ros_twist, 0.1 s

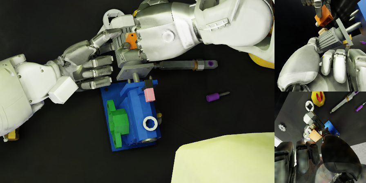R 456 16 197, 42 10 -90, 17 -98 -3, 34, tips -48 -77 199, -46 -120 199, -22 -77 100, -1 -79 92, 17 -86 81. L 491 31 117, 21 -78 59, 7 -59 -80, 54, tips -52 67 199, -52 134 200, -20 76 100, 0 78 94, 19 84 83. Camera 140 211 900, 29 -24 -93, -3 -97 24

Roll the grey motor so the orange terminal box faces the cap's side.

right_twist: {linear: {x: 0.000, y: 0.000, z: 0.000}, angular: {x: 0.00, y: 0.00, z: 0.00}}
right_gripper: {position: 0.000}
right_thumb: {thumb_x: 0.000, thumb_y: 0.000, thumb_z: 0.000}
right_index: {index_x: 0.000, index_y: 0.000, index_z: 0.000}
right_middle: {middle_x: 0.000, middle_y: 0.000, middle_z: 0.000}
right_ring: {ring_x: 0.000, ring_y: 0.000, ring_z: 0.000}
right_little: {little_x: 0.000, little_y: 0.000, little_z: 0.000}
left_twist: {linear: {x: 0.057, y: 0.014, z: 0.001}, angular: {x: 0.00, y: 0.00, z: 0.00}}
left_gripper: {position: 0.010}
left_thumb: {thumb_x: 0.000, thumb_y: 0.000, thumb_z: 0.000}
left_index: {index_x: 0.000, index_y: 0.000, index_z: 0.000}
left_middle: {middle_x: 0.000, middle_y: 0.000, middle_z: 0.000}
left_ring: {ring_x: 0.000, ring_y: 0.000, ring_z: 0.000}
left_little: {little_x: 0.000, little_y: 0.000, little_z: 0.000}
